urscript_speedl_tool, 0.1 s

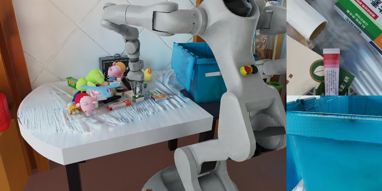R 435 393 1305, -36 34 87, 92 1 39, 119. L -30 552 1390, 9 97 22, 93 0 -36, 35. Camera 611, 0 38 93, 100 -1 0

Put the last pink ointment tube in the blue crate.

speedl(in_tool([0.000, 0.000, 0.000, 0.00, 0.00, 0.00]), a=5) # right
rq_move(3) # right
speedl(in_tool([-0.004, 0.003, 0.019, 0.00, 0.00, 0.00]), a=5) # left
rq_move(181) # left
